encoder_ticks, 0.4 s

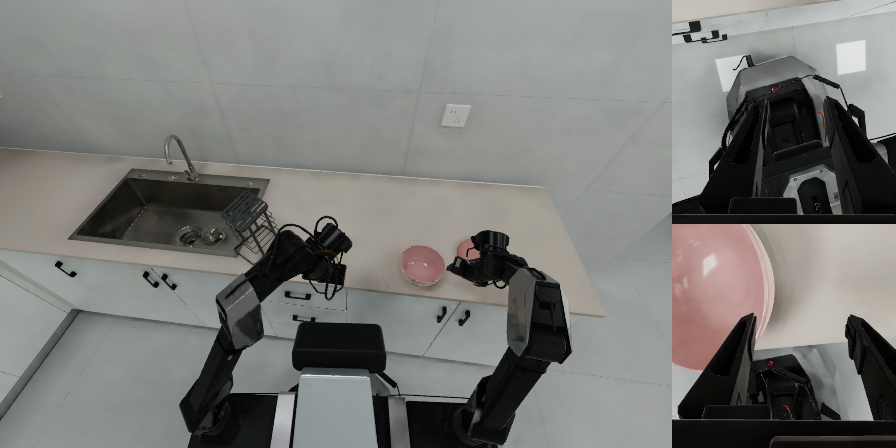R joints -6 109 -70 25 11 15, 387 -356 99, 46 14 -87, -28 -91 -30, 53. L joints -52 127 -143 81 8 -35, 297 29 213, 34 -23 -91, -23 -96 16, 33. Camera -97 -12 903, 64 4 -76, 4 -100 -2
1982,3286,1249,2333,2175,2215,53,1458,3493,424,2974,2136,1647,33

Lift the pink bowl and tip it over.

2039,3310,1143,2523,2238,2741,54,1458,3493,424,2974,2136,1647,34
